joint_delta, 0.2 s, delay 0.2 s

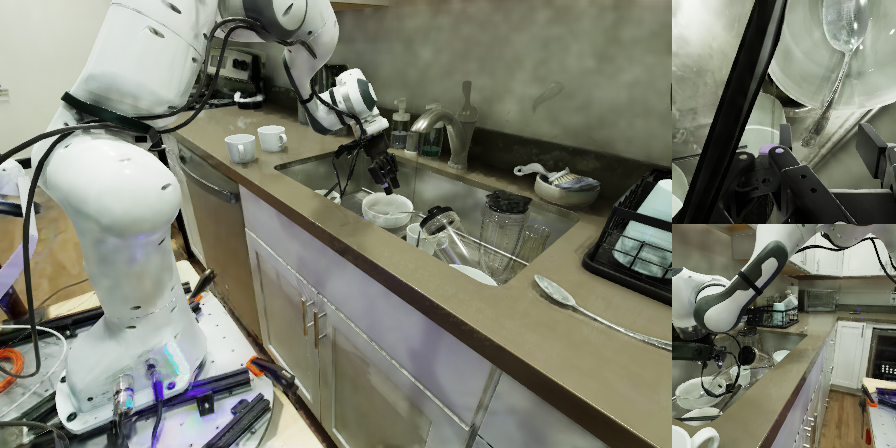R joints 12 35 5 -95 -39 125 112, 685 89 -50, 15 -45 -88, 94 33 0, 52. Camera -18 -491 345, 55 66 -50, 77 -64 0

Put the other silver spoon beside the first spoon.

R494558488583537448539499
